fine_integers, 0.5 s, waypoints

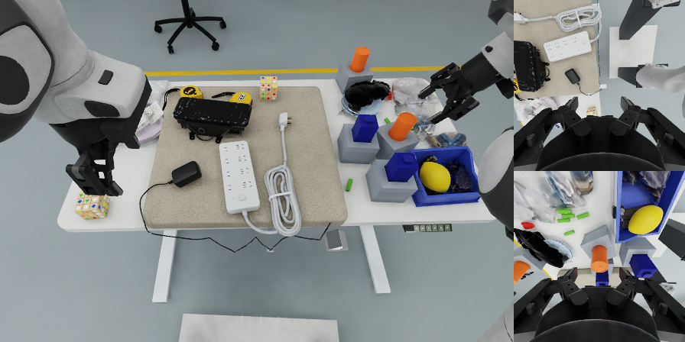R 632 -415 186, 1 48 -88, -100 1 -1, 85. L 333 242 316, 2 0 -100, -100 3 -2, 85. Camera 92 13 691, 54 2 -84, 4 -100 0
63187,-41511,18637,-19270,19496,4821,8496,33269,24173,31626,-21737,22436,-199,8500

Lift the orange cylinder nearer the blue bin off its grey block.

62935,-38473,14080,-19272,19323,5167,8496,33269,24173,31625,-21737,22436,-199,8500
